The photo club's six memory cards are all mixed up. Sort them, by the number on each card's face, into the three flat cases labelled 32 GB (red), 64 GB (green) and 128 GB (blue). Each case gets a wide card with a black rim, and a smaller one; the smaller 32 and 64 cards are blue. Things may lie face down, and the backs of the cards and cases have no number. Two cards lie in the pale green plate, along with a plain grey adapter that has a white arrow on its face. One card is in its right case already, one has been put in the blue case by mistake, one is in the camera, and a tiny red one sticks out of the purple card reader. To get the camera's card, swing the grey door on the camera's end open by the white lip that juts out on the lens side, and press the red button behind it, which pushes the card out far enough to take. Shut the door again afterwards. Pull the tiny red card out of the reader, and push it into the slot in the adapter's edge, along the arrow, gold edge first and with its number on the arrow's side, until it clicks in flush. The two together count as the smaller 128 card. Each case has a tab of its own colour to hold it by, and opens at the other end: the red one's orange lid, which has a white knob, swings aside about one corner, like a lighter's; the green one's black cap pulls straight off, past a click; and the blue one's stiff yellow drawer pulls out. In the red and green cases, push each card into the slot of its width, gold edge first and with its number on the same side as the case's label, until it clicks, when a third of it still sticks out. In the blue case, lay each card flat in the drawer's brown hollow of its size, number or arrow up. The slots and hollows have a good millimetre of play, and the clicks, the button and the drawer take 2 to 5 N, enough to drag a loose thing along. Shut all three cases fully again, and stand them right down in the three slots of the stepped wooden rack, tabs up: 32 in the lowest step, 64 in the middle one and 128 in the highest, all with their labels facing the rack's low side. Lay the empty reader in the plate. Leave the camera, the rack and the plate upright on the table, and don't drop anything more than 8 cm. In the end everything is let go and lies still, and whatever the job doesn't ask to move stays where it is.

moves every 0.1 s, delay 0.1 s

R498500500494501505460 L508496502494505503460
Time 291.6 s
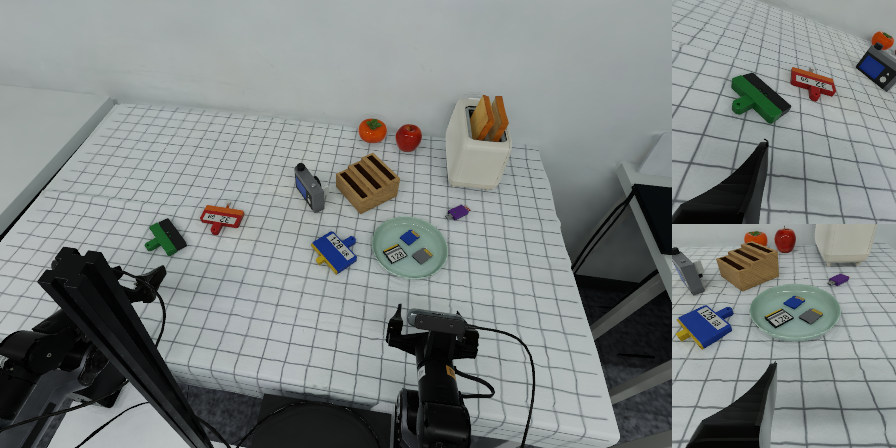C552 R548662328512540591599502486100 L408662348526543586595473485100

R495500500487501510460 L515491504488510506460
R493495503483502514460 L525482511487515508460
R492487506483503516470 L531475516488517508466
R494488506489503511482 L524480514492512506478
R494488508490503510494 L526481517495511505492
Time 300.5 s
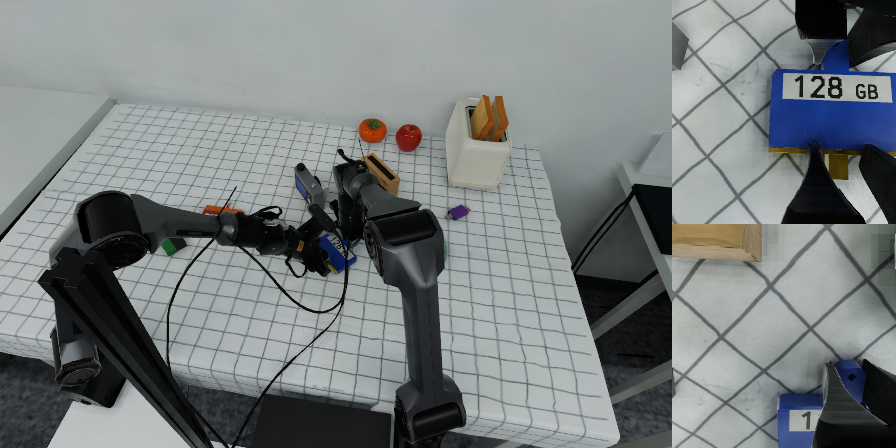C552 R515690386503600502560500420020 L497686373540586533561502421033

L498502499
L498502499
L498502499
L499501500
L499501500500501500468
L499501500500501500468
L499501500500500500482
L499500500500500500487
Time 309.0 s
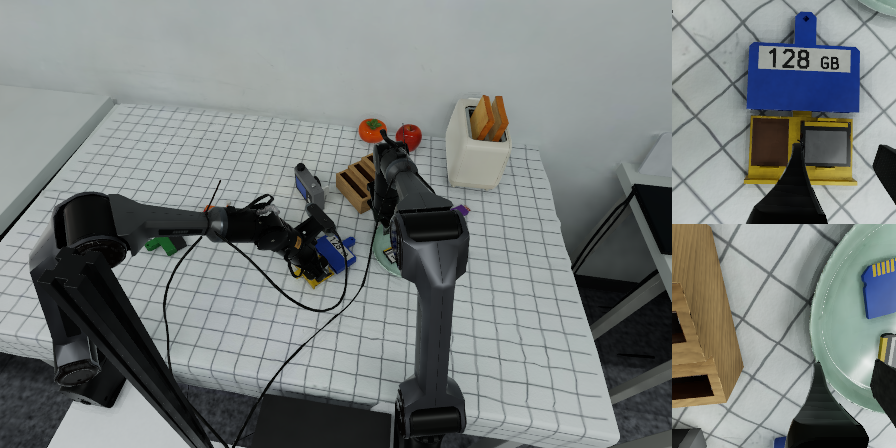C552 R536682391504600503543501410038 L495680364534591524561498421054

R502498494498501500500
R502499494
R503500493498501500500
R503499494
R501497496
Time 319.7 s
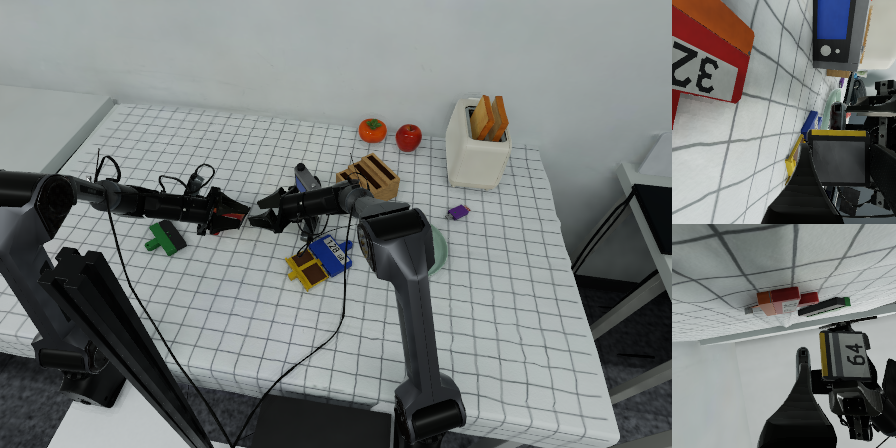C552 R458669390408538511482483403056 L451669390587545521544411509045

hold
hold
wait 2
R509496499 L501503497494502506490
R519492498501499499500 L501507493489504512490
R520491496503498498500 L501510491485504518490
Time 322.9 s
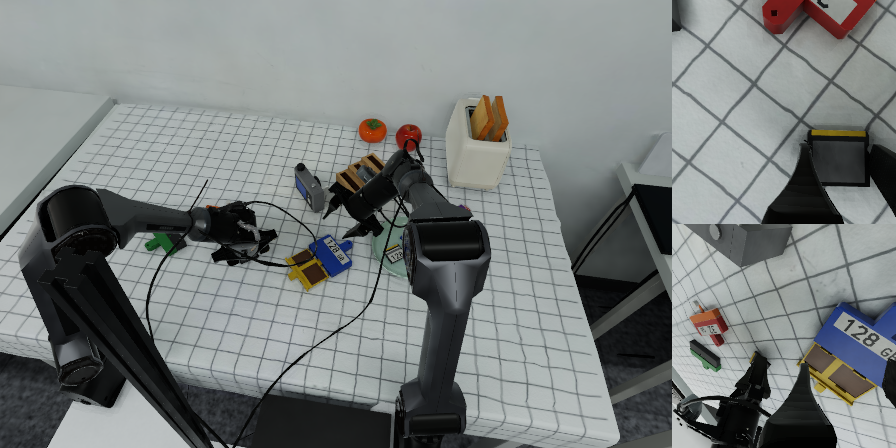C552 R506670382447584508575551458056 L452687376483591538589498546045

R533507494514480484500 L504506500
R533508495513480484500 L504506500
R534508495513480484500 L504506500501503499490
R534508495512479484500 L503505500
R534508496512479484500 L502503500500501499514
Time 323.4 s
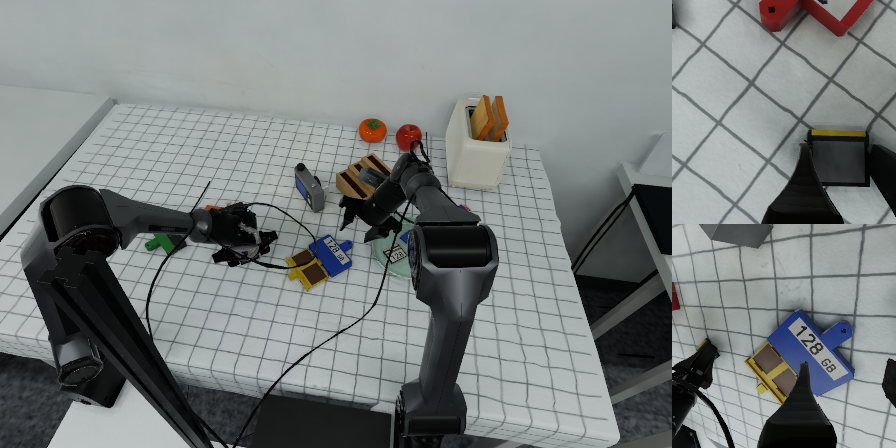C552 R517673380460591510590541488056 L452688376483591539589497545045

R533508496511479484500 L501502500500501499512
R533509496510478484500 L501502500500500500510
R533509495510478484500 L500501500
R534509495509478484500
R533509496509479485500
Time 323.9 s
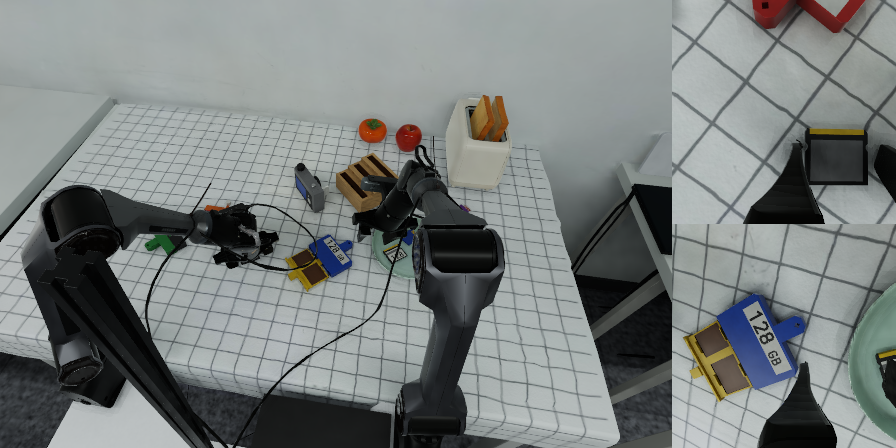C552 R527676378474596512595524518056 L453689376484591539590497544055

R525506497506484489500
R522506498505486490500
R520505498505488491500
R519506497505488491500
R518505497504490492500
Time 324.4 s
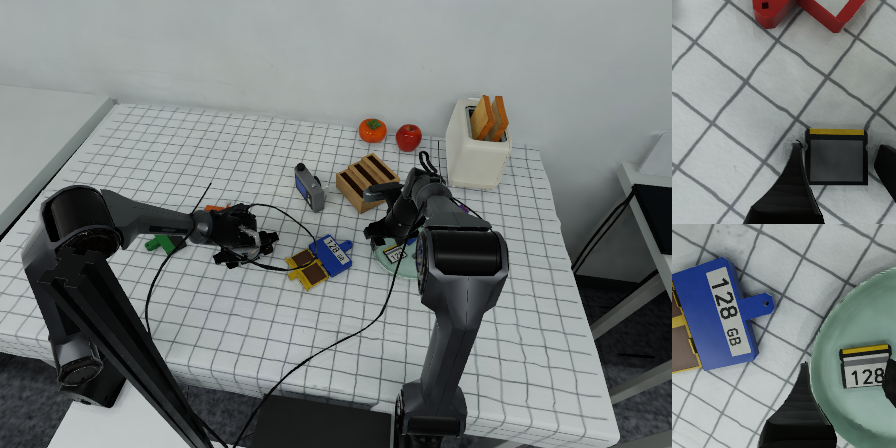C552 R534680377482597514592511538056 L453689376484591539590497544055

R515503498503492493500
R514502498503493493500
R514503498503493494500
R514504498503492494500
R513504498503493494500
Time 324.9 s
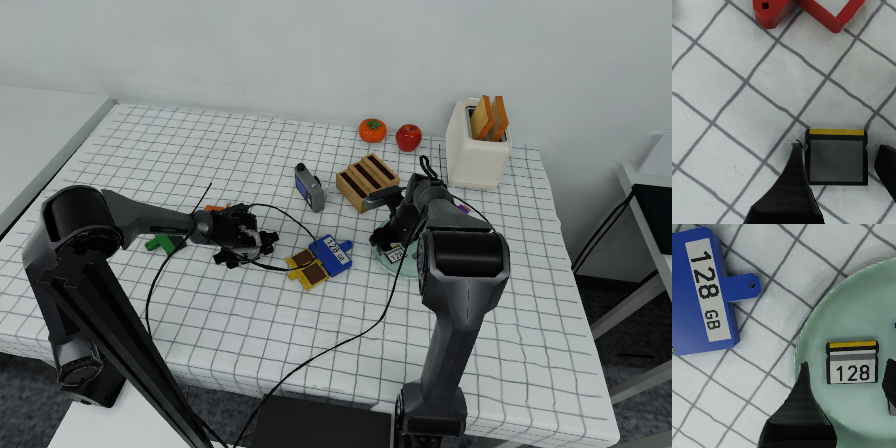C552 R537682376486598515589506545056 L453689376484591539590497544055

R511502499502495495500
R509500499501497496500
R507499499501498497500
R507499499501498498500
R506499499
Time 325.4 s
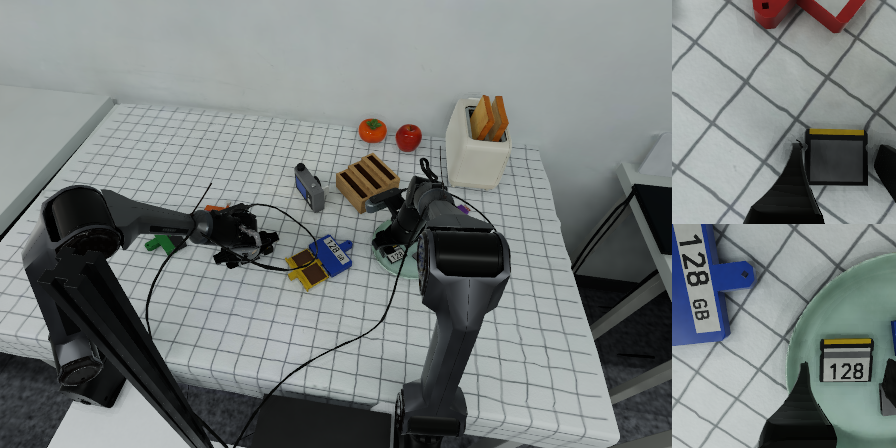C552 R538682376488598515588504547056 L453689376484591539590497544055

R506499499
R505499499
R504499500
R502500500
hold
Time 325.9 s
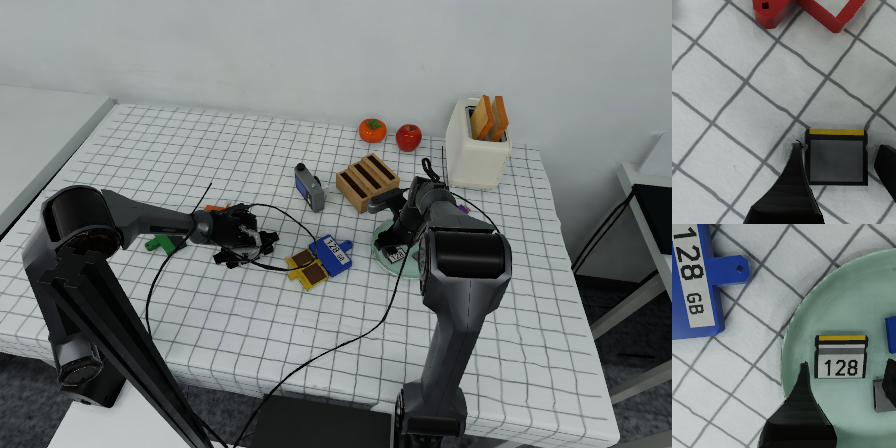C552 R540682376489598516587502549056 L453689376484591539590497544055

hold
hold
R501503502 L500489499
R502506504 L501481498
R503507505 L500476497
R502508505 L500476497
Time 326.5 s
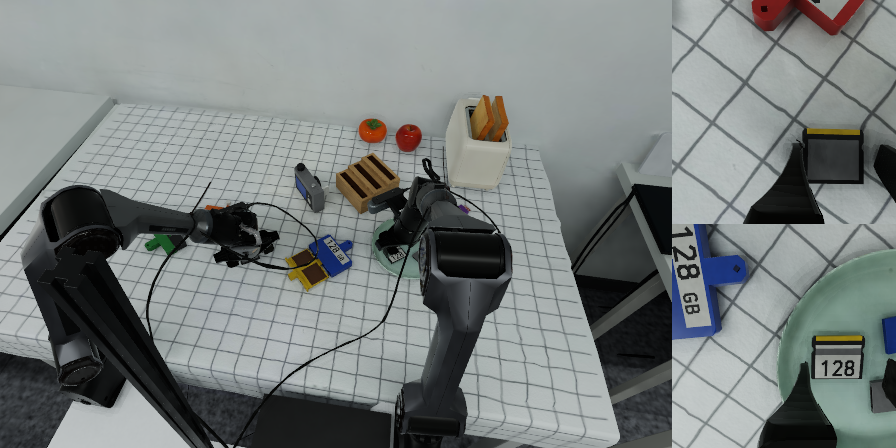C552 R540683377489598516587501549056 L453686376484591539589497544055

R501511505500501500500 L499483497
R500512506 L499489498
R500512505 L499492498
R499512503 L499492499
R499513501 L499492499
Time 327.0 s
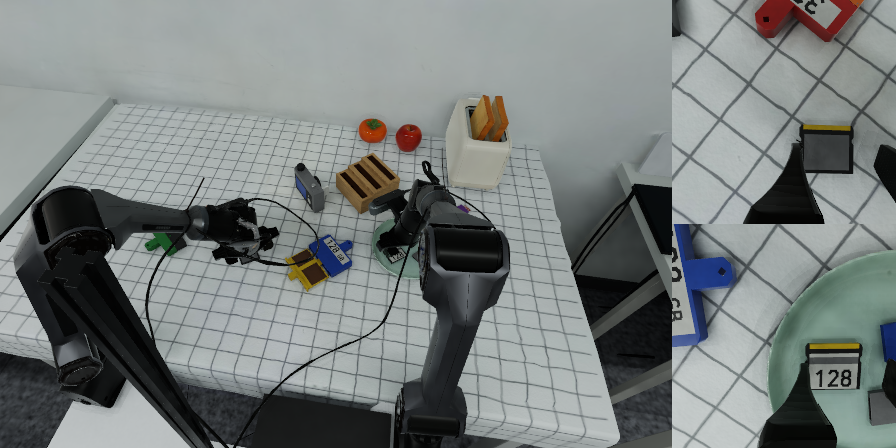C552 R541686378490598518587500549056 L453684376484591539589497545055

R498513500 L499492499
R498513499 L499494499
R498512499 L500496499
R498510499
R498508499
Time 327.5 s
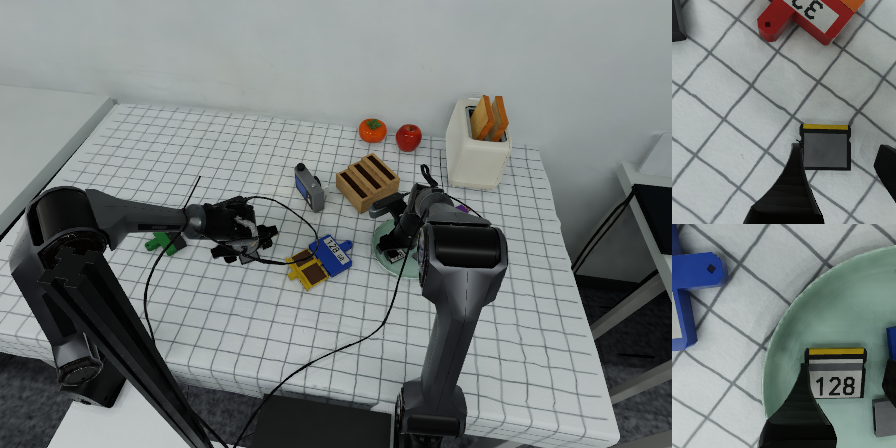C552 R541688379491598518587499549056 L453682375484591539590497544055

R498507499
R498507498
R497508498
R498507498
R498507498
R498506498
R498506498
R498506498
R497502498
R497498497
R496501497
R496503496
R496505496
R497506496
R497506496
R497506496
R497506496
R497506496
R498506496
R497506497
R497506496
R497506496
R497506496
R497506497
R497502496
R496498495
R495501495
R495503494
R495505494
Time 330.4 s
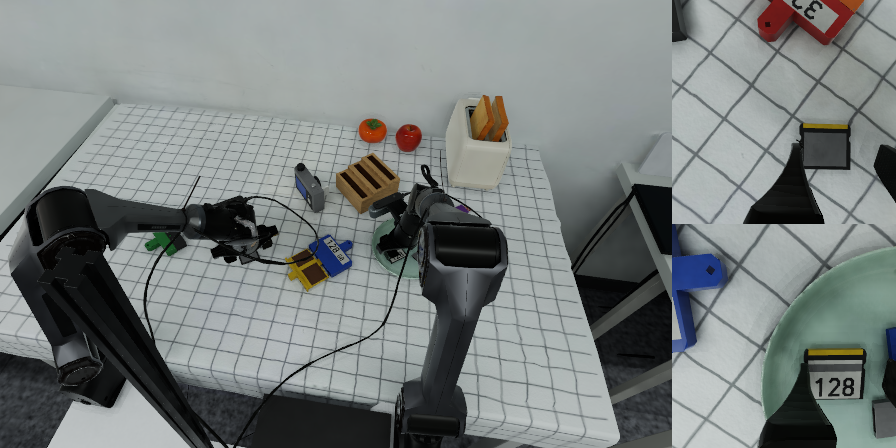C552 R541688379490598518587500549056 L453682375484591539590497544055

R495506495
R495506495
R495506495
R495506495
R495506495
R495506495
R495506495
R495506495
R495506495
R495506495
R495506495
R494502494
R493499493
R493501493
R493503493
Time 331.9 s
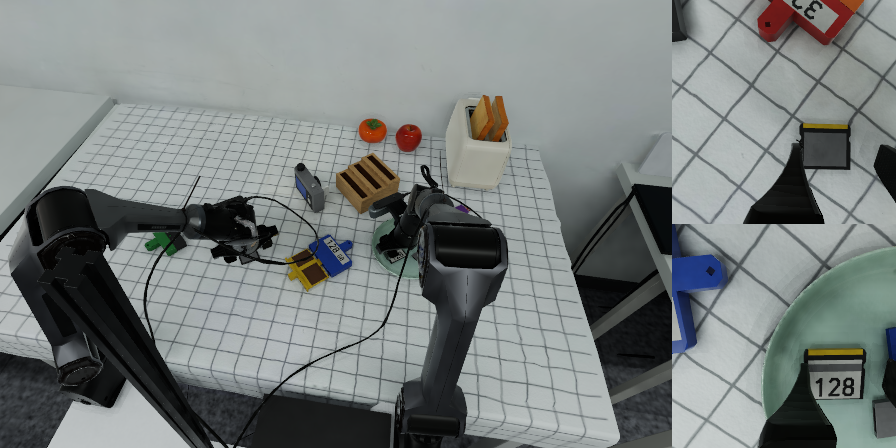C552 R541688379490598519588499548056 L453682375484591539590497544055

R494505493
R494506493
R494506493
R494506493
R494506493
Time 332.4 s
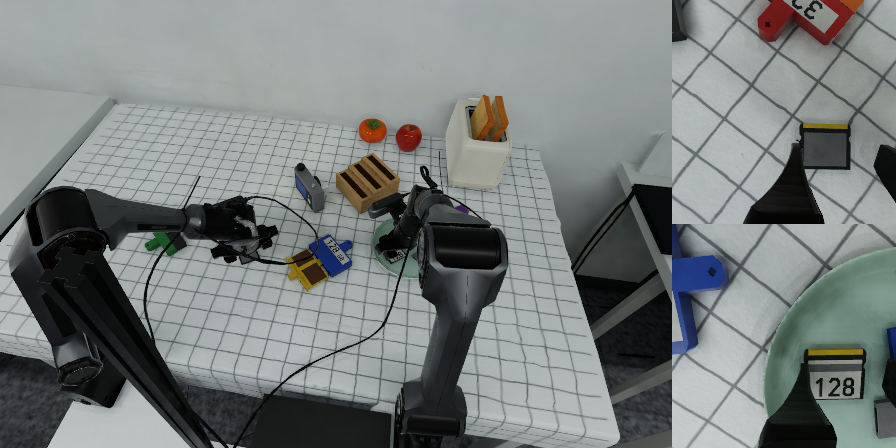C552 R541688379491598519588499548056 L453682375484591539590497544056

R494506493
R494506493
R494506493
R494506493
R494506493
R494506493
R494506493
R493503493
R492499492
R492502492497500501500
R492505491497500501500
R493506492
R494507492497499501500
R494507492497499501500
R494506492497499501500
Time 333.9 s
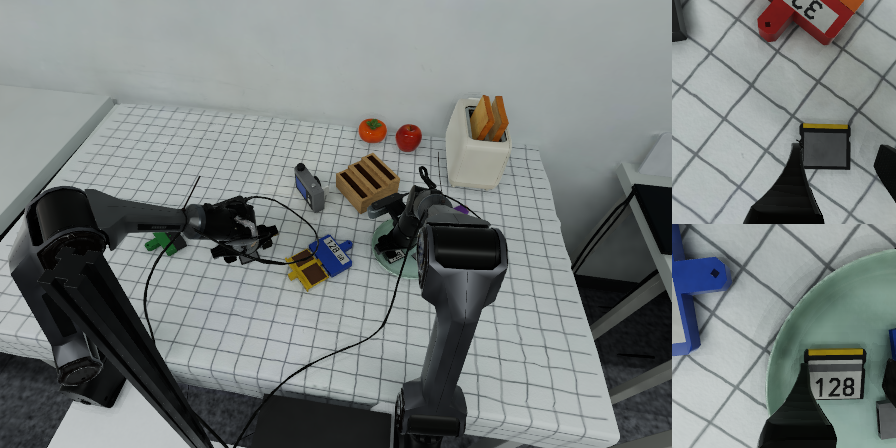C552 R540688379490598520588499548056 L453682375484591539590497544056

R494506492497500501500
R494507492497500501500
R494506492497500501500
R494506492497499501500
R494506492496499501500
R494507492496499501500
R493503491496500501500
R492499491496500501500
R492501490496500501500
R492503491497499501500
R493505491497499500500
R493506491497499500500
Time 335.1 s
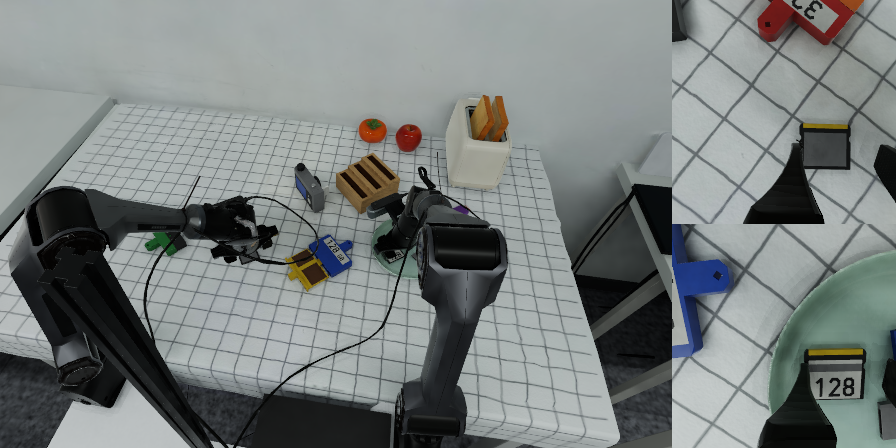C552 R540688379490597520588499547056 L453682375484591539590497544056

R493507490496499501500
R494507490496499501500
R494507490496499500500
R494506490496499500500
R494506490496499501500
R494506490496499501500
R494507490496499500500
R494507490496499500500
R494506490496499501500
R494506490496499501500
R494507490496499500460
R494507490496499500460
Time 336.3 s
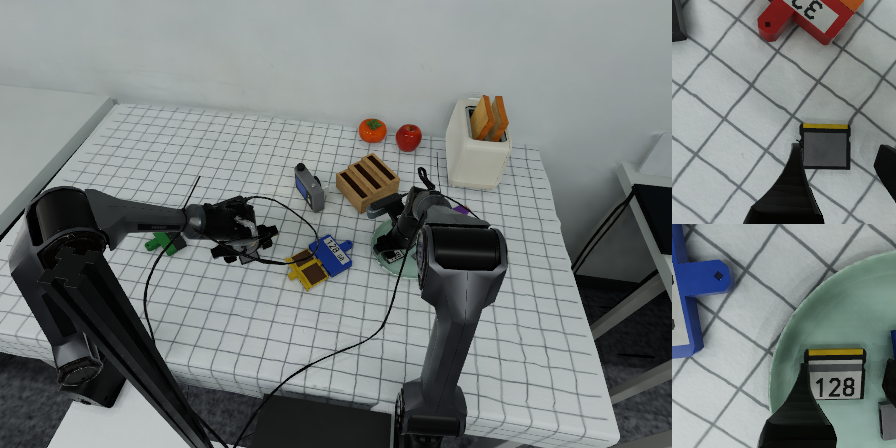C552 R539688378490597520588500548043 L453682375484591539590497544056

R497506492497499500460
R501506493497500500477
R502506493497500500493
R502506494497501500500
R502506494497501500500
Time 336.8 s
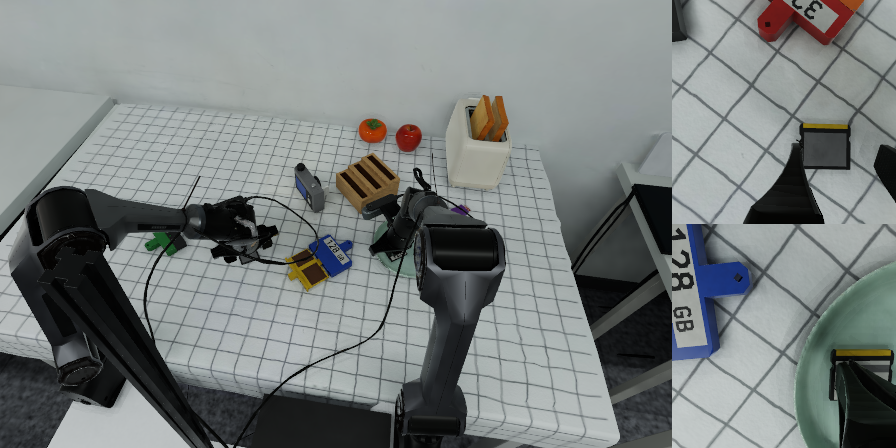C552 R537688378489597520587500549000 L453682375484591539590497544056

R502506494497501500500
R502506494
R502506494
R502506494
R502506494
R502506494
R502506494
R502505494
R502506494
R502498493
R502490493
R502485493497500500500
R502480494
R502480498
R502481503
R502484506503500499500
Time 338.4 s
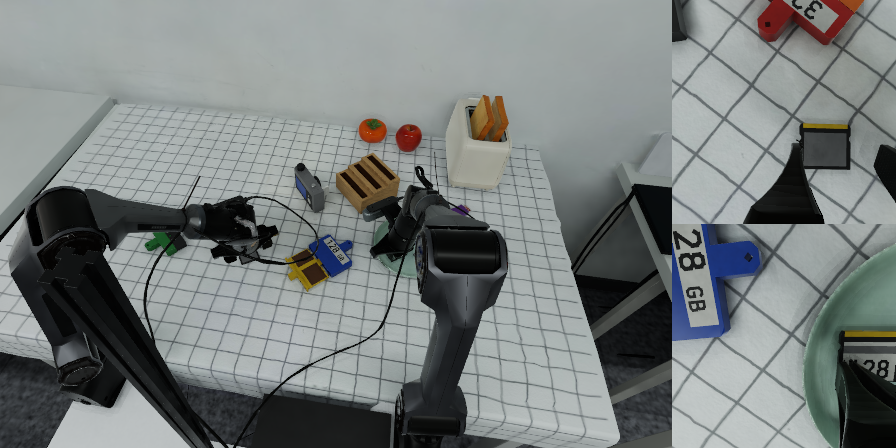C552 R537687374489598514587503549000 L453682375484591539590497544056

R502486506503500499500
R501487506503500499500
R501487506503500499500
R502488508502501500540
R502492508501501500540
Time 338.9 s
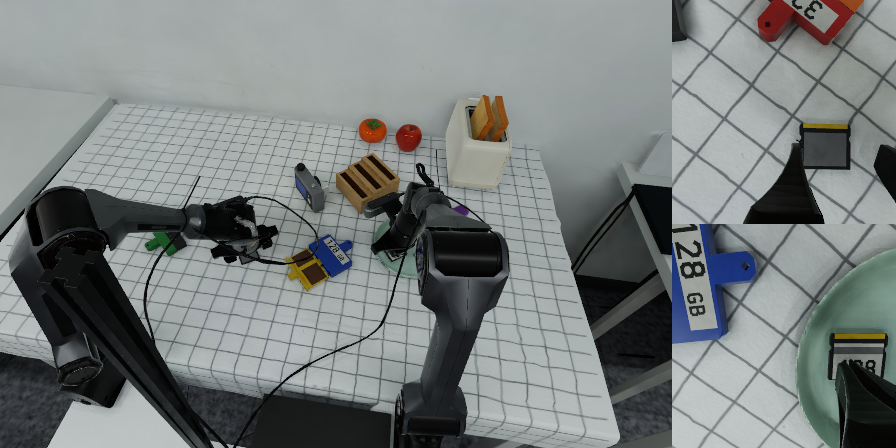C552 R538683376489598517587501548020 L453682375484591539590497544056

R502495506500501501540
R502499503499501501529
R501501501499500500515
R500503500499500500505
R499504499
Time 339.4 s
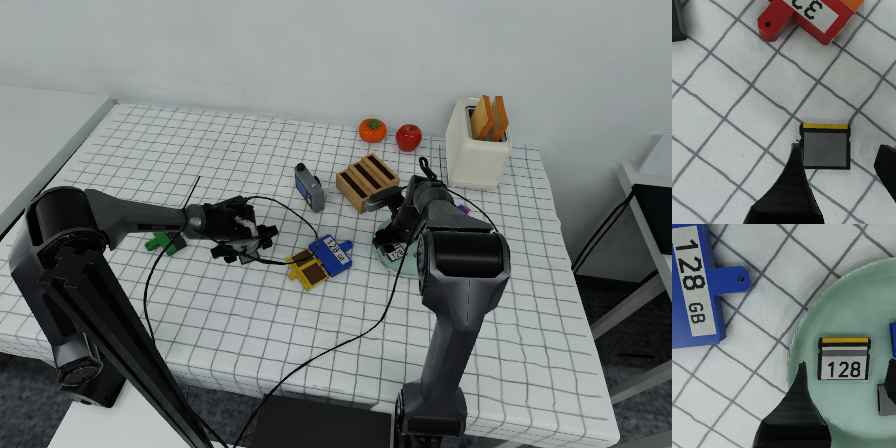C552 R539682377489598517588501548059 L453682375484591539590497544056

R499504499
R499504499
R499503500
R499502500
hold
hold
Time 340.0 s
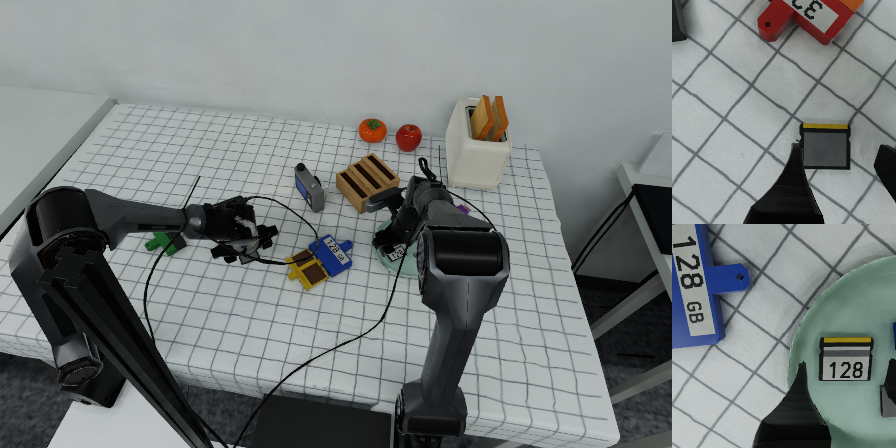C552 R539683377489598516588502548059 L453682375484591539590497544056

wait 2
R503503503
R506506506501501499500
R507510507
R508510507
R508507506
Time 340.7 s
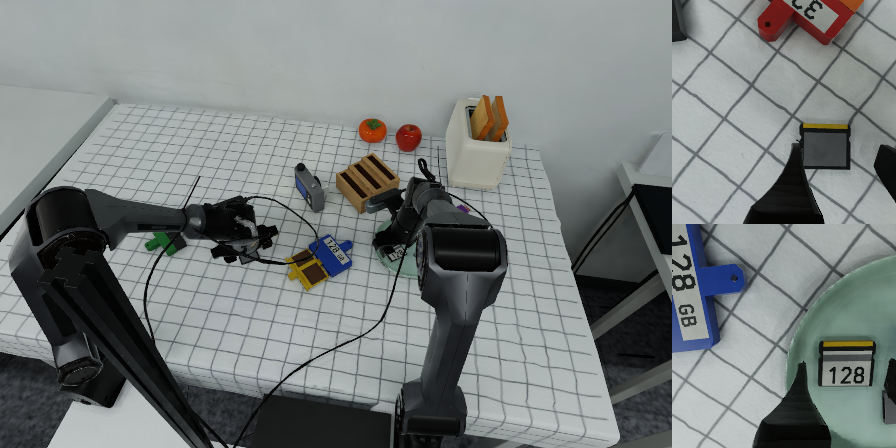C552 R539686378490598515588502547059 L453682375484591539590497544056

R506506505
R504507504
R503508504
R503509503
R503510501
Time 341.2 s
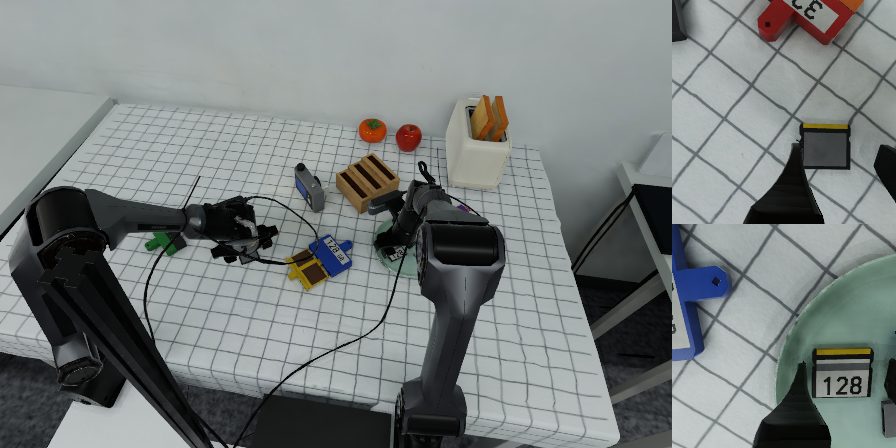C552 R540688380490598516588501547059 L453682375484591539590497544056

R503508500
R502506498
R502504498
R502503498
R502503498
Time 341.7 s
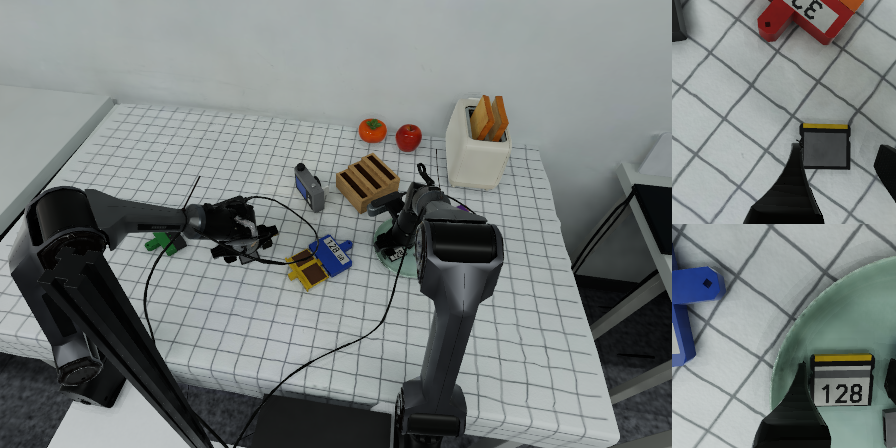C552 R540689380490598517588500547059 L453682375484591539590497544056

R502503498
R502503498
R502503498
R502503498
R502503498
R502503498
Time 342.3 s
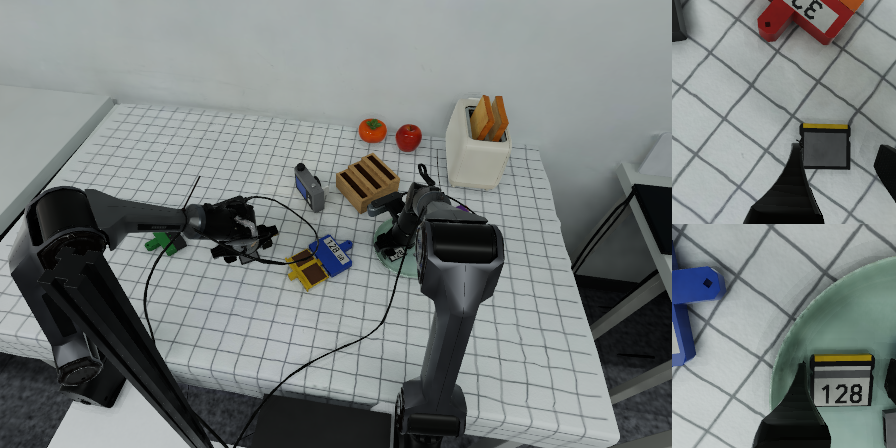C552 R540689380490598518588501547059 L453682375484591539590497544056

R502503498500500499460
R502503498500500499460
R501503498499500499460
R501503498499500499460
R501503498499500499460
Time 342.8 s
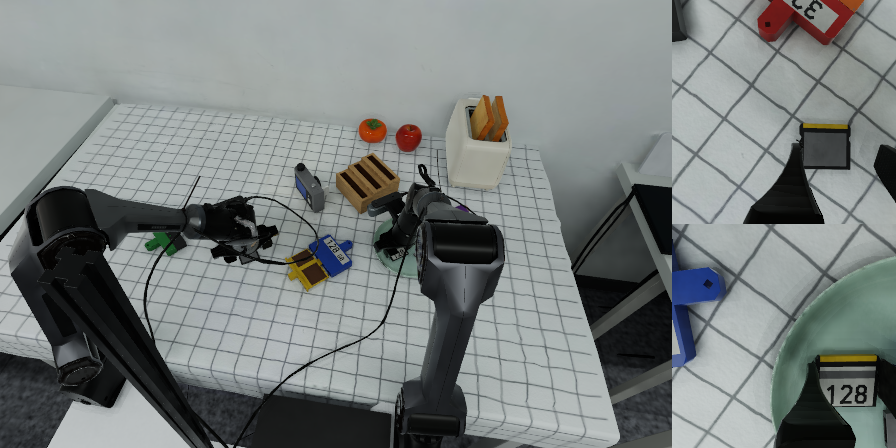C552 R540689380490598518588500547045 L453682375484591539590497544056

R501503498499500499460
R501502498
R501502498
R501503498
R501503498
R501502498
R501502498
R501502498
R501502498
R501491497 L503495511498508500485
R501480497 L507489521497516500485
R501472496 L510485529496523499491
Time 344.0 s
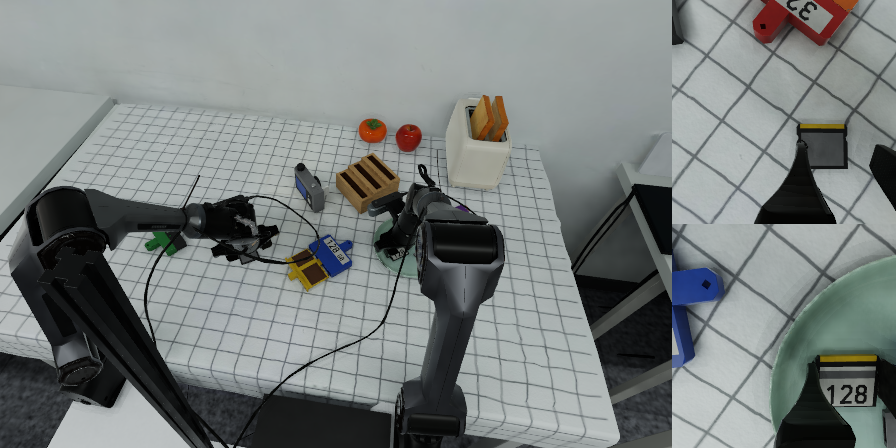C552 R541688379491598517588500547045 L454680378487592538593499535041

R500464498 L511485532496525498500
R498465502502498501490 L512485532498526497500
R496470503502497501490 L513485532499526496500
R492476502502492501490 L513487531500526496500
R488478501502488500490 L513487531501526495500
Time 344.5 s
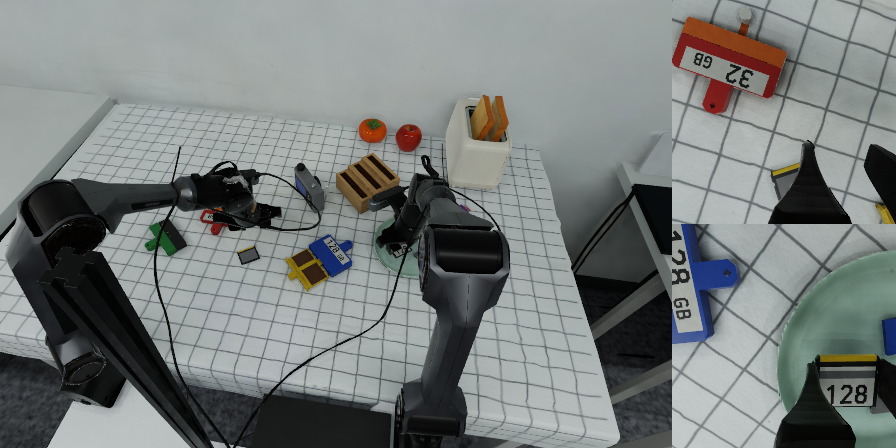C552 R541682378491598515587501550045 L458674390502593536600496505040

R481478499502482500490 L513489530502526495500
R477478498503479500490 L513489530503526495500
R473479497502476501490 L512488530504526495500
R471480497502474501490 L512488530505525494500
R469481496502474502490 L512488531507524494500
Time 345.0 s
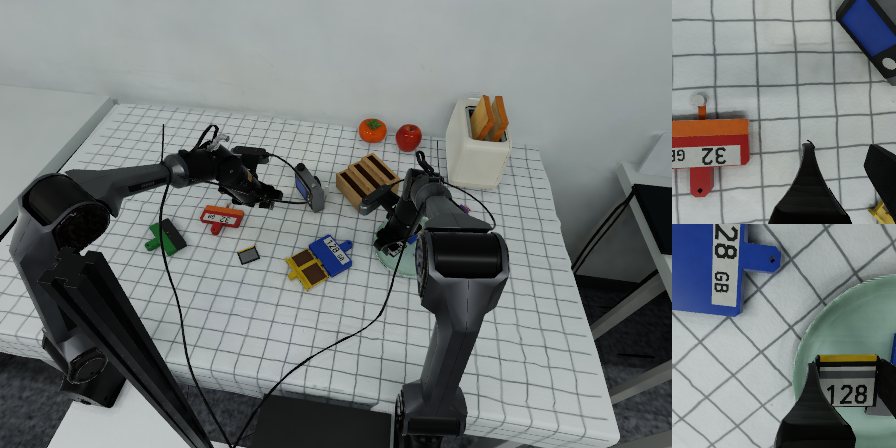C552 R534678375488599511568500574045 L462668402523591534594489466040

R469481496502474502490 L512488531508524493500
R469482496502474502490 L512488531509524493500
R469483496502473501490 L512487531510523494500
R469485495502473501490 L511487531511522494500
R469486494502473502490 L510487530512522494500
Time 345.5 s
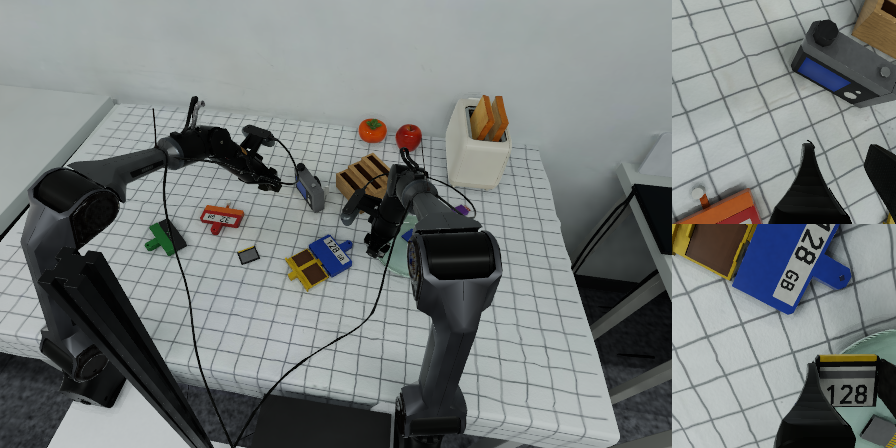C552 R525676372485599506537500593045 L467662414542584534576487436040

R469487494502474502490 L509488529512522495500
R469488494501474502490 L509488528513521495500
R469490494501474502490 L509489526513520496500
R469492494500473502490 L508490524512518496500
R469494493500473502490 L505494517509513498500
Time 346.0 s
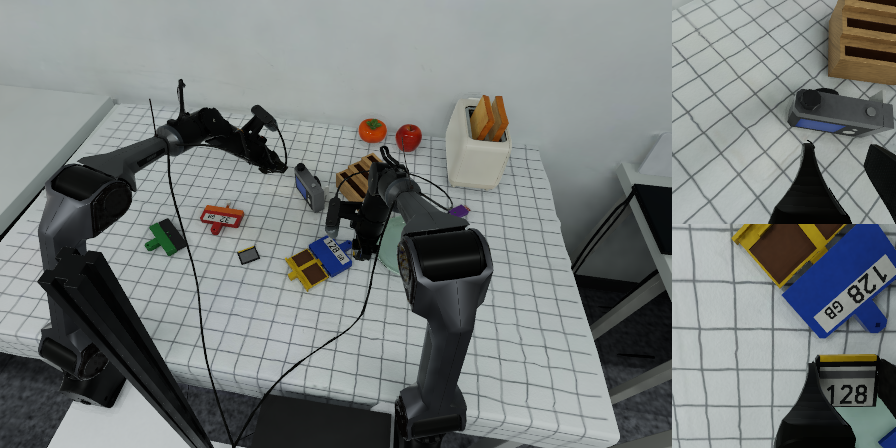C552 R515676369484599501502500600045 L471657425557575533554496416040

R469495492500473501490 L503497511505508498500
R469495492500474501490 L501500505502503499500
R469496492499474501490 L500502503
R470497492499474501490 L499503502
R471499492500473501490 L499503502
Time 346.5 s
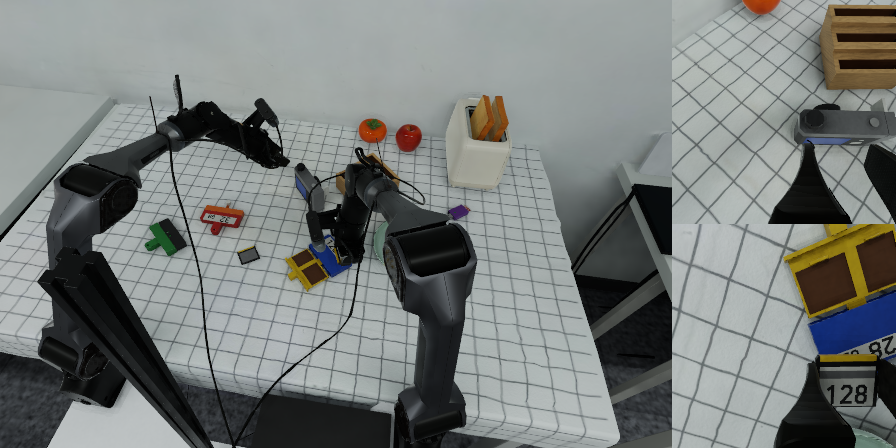C552 R506677366485599494471501596045 L472656427559574533550499413040

R474501492500475501490 L499503502
R477501494500479501490 L499503503
R481500495500483501490 L499502503
R485498497500488501490 L499501502
R489498498500491501490
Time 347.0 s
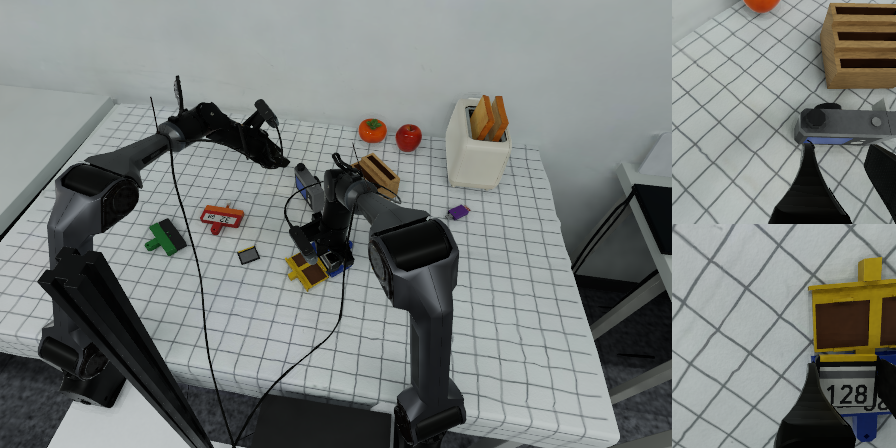C552 R499681363487599490447501585045 L472657427559574533550498413040

R491499499500494501490
R492500499500494501490
R492501500501495501490
R492501500501495501490
R492499500501497501490
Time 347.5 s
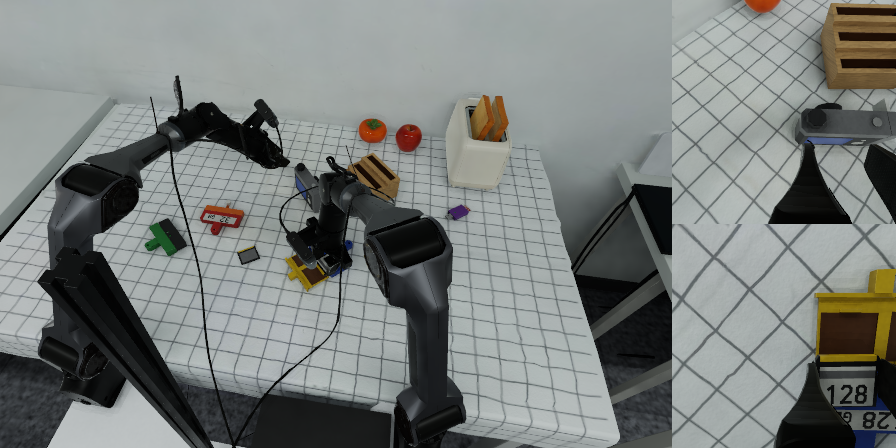C552 R498683363487599489442502581045 L472657427559574533550498414040

R494498499
R495497499
R495496499
R496496499
R496496499
R496496499
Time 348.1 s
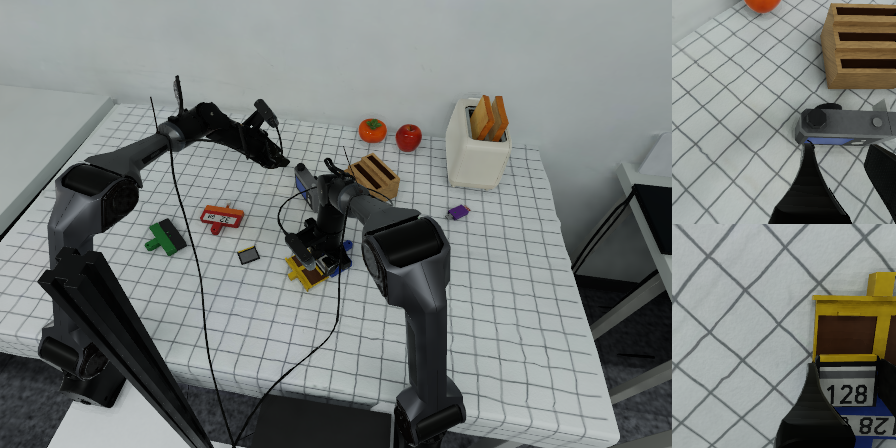C552 R497684363487599489441501581045 L472657427559574533550498414040

R497496499
R498496500
R499497501
R499497501
R500498501
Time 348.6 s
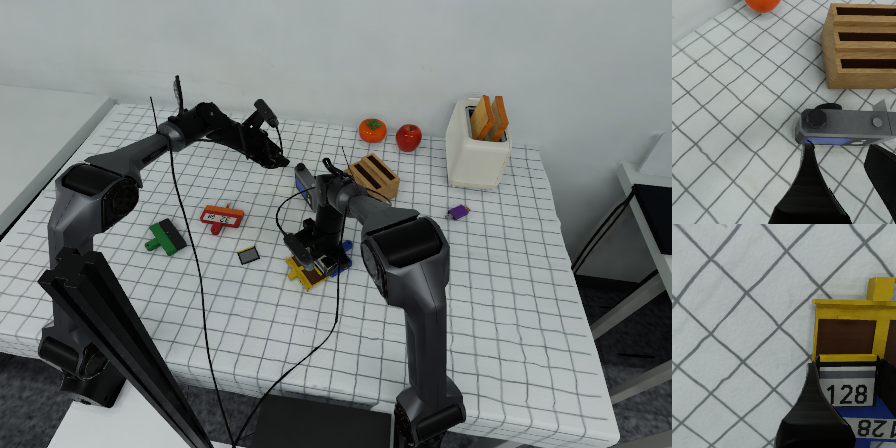C552 R497683363487599489440502580045 L472657427559574533550498414040

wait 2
R498502500501502501490
R497504500501503501490
R497505500501504501490
R496508499500505501490
R495509498500506501490
R495509498500506501490
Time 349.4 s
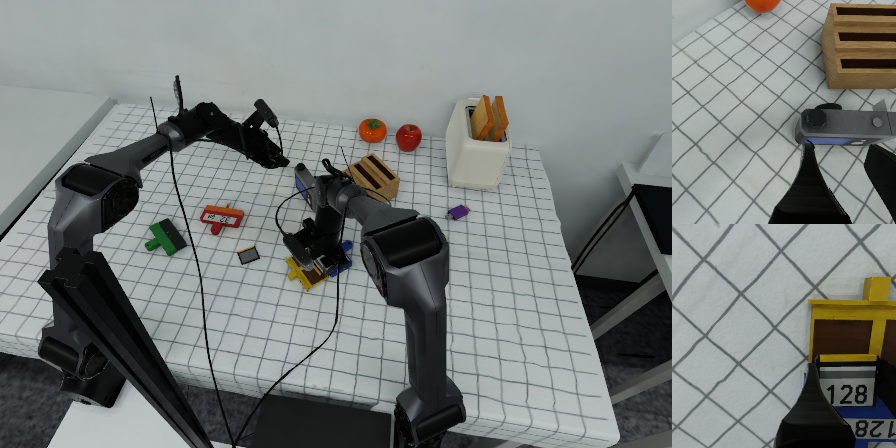C552 R496684363487599491442500582045 L472657427559574533550498414040

R496509497500505501490
R497508498499505501490
R498507498499504500490
R498506498499503500490
R498506498
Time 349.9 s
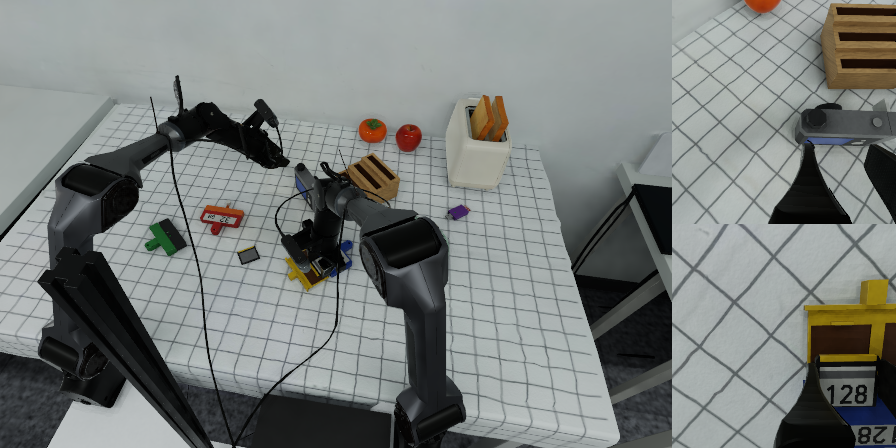C552 R495685363486599491445500583045 L472657427559574533550498414040

R499506498
R499506498
R499505498
R499504498
R499502499
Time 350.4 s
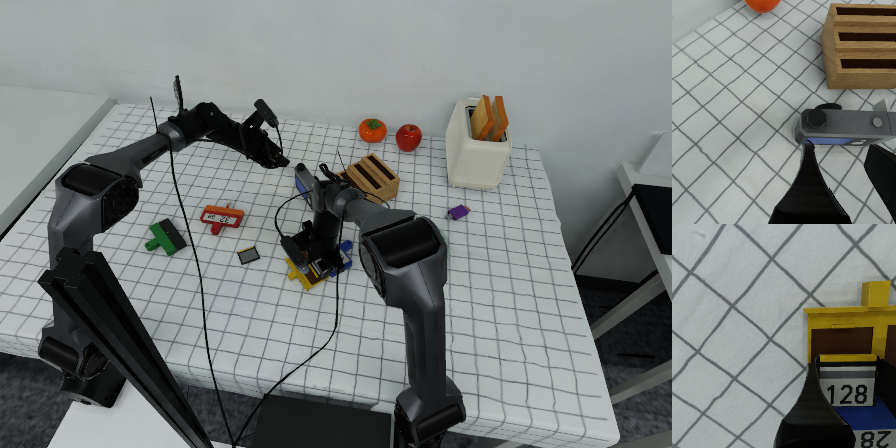C552 R495686363486599491446500584045 L472657427559574533550498414040

hold
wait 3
R499500499
R497500498
R496500497
R495500496
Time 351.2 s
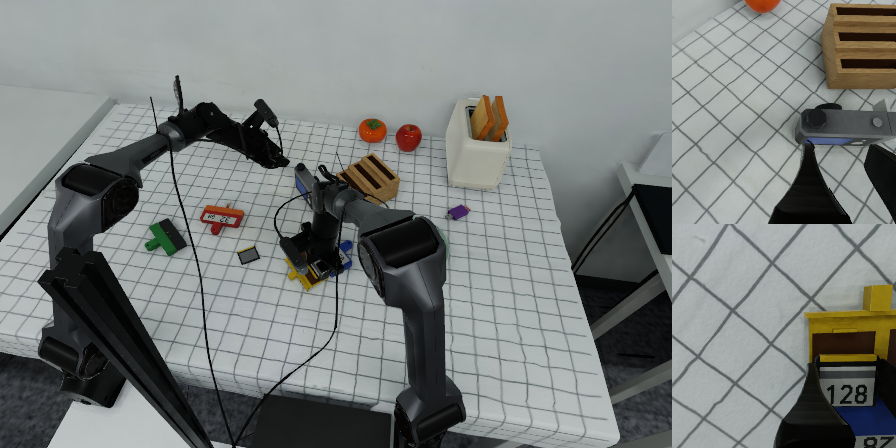C552 R494687362486599491446500584045 L472657427559574533550498414040

R496500497
R496500497
R498499499
hold
hold
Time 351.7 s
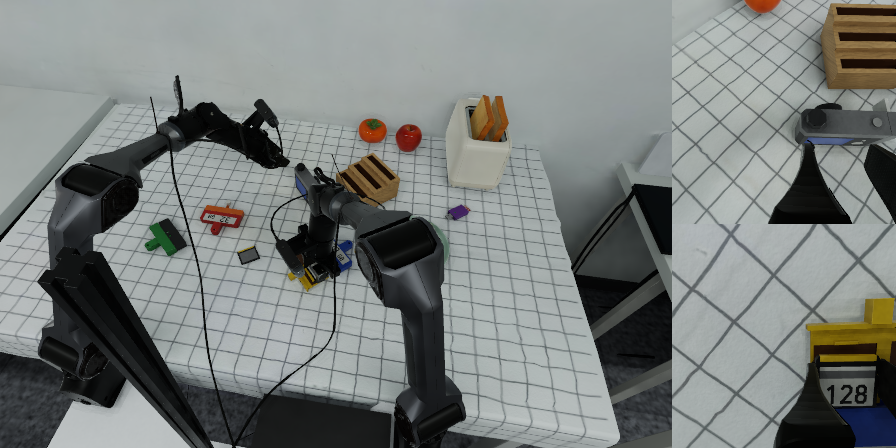C552 R493687361486599491446501584045 L472657427559574533550498414040

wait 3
R498499499500499500490
R496499499500498500490
R496499498
R497499499500498500490
hold
hold
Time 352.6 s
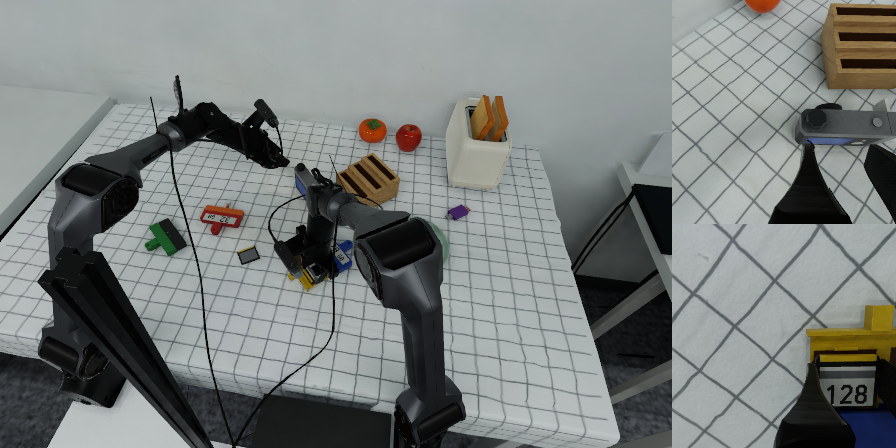C552 R491687360487599490445501584045 L472657427559574533550498414040

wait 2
R499501501
R499502501
R499503501
R499503501
R499502501
R499501501
R499501502
R499501502
R499501502501499501514
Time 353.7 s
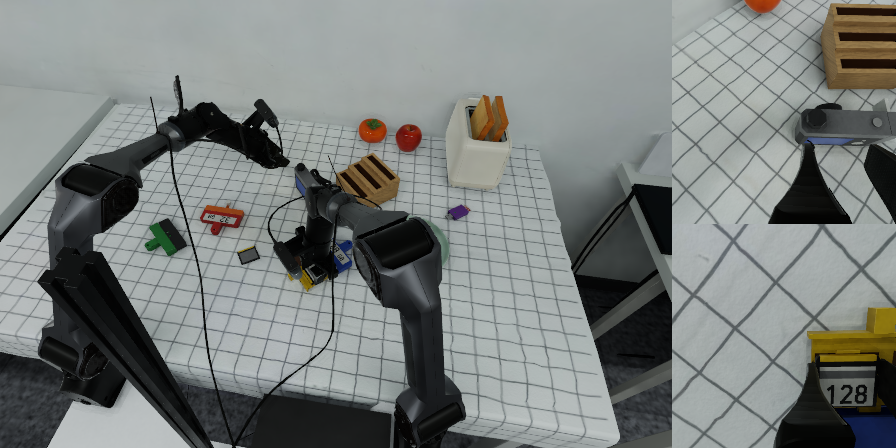C552 R491688360487599490445501583045 L472657427559574533550498414040

R500500502501499501507
R500500501501500501506
hold
hold
hold
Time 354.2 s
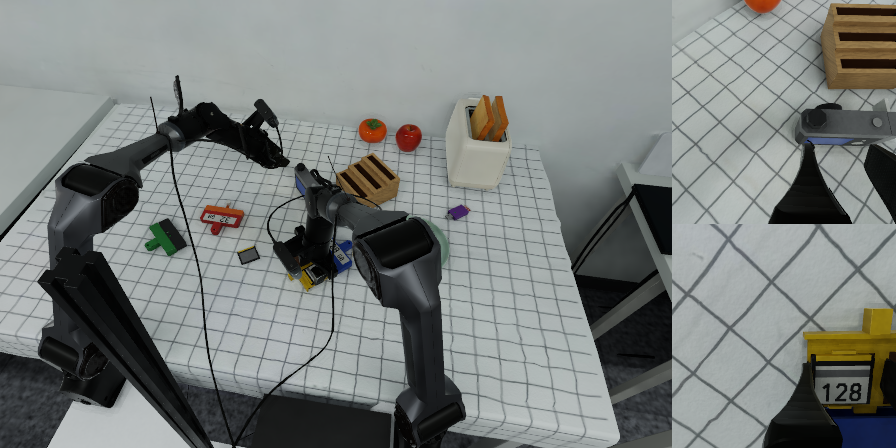C552 R491688361486599491444500583052 L472657427559574533550498414040

hold
hold
hold
hold
hold
hold
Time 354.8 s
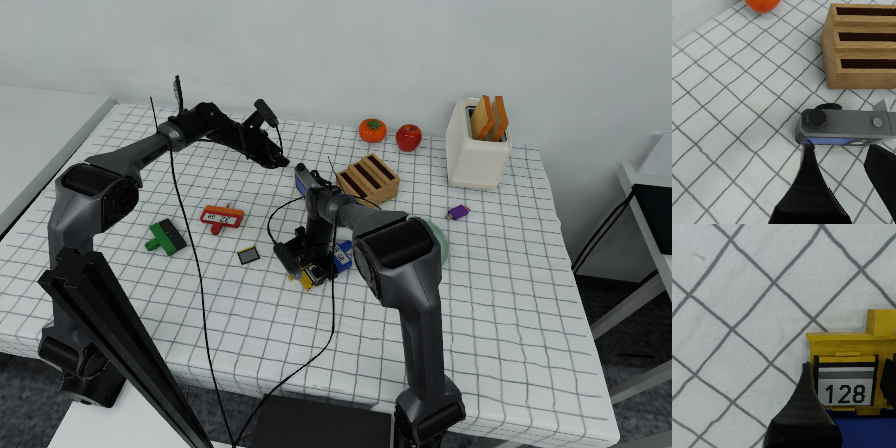C552 R491688360486599491444500583052 L472657427559574533550498414040

hold
hold
hold
hold
R499500502
R498500503
R497500504
R496500505
R497500505
R498501503
R499502501
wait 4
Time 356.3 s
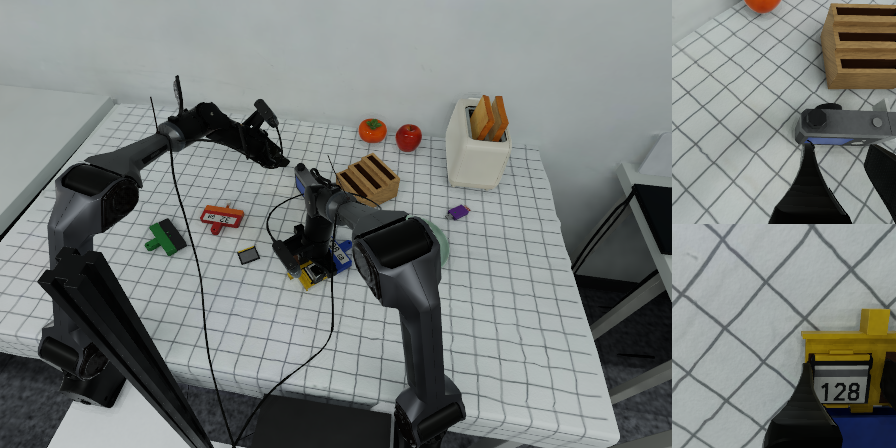C552 R490688362486599491444499583052 L472657427559574533550498414040

hold
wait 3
R501498499
R502497499
R502490499
R502483499
